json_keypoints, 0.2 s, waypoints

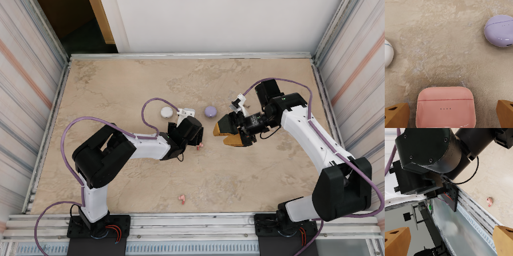R 218 -93 224, -13 87 -48, 5 -48 -88, 70. L 355 17 38, 73 -15 -66, -19 -98 1, 74. Camera -167 -7 962, 49 0 -87, -1 -100 -1
{"right": {"points": [233.9, -196.5, 281.6, 215.4, -71.1, 263.2, 220.2, -114.1, 184.5]}, "left": {"points": [267.4, 35.1, 117.0, 346.6, -29.1, 38.1, 364.4, 63.6, 36.9]}}

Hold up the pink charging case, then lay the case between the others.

{"right": {"points": [234.0, -196.8, 281.4, 215.5, -71.2, 263.2, 220.3, -114.4, 184.0]}, "left": {"points": [268.1, 36.8, 100.5, 347.7, -23.1, 18.6, 363.8, 70.2, 20.7]}}
